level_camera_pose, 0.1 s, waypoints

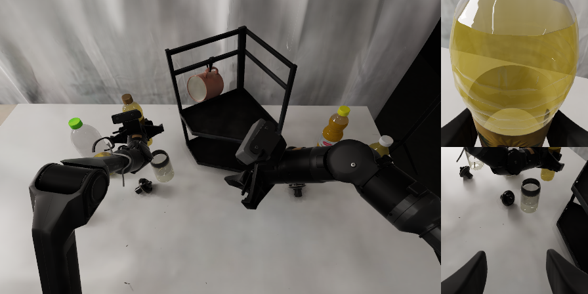R 22 429 277, -71 61 35, 44 0 90, 52. L -298 611 585, -28 34 90, 96 0 29, 58. Camera 717, -2 79 62, 100 3 0
R505607319429561535544500590052 L426653396472534590596500529058

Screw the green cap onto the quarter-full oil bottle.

R505607319429561535544500590053 L425653396473535590596501529017
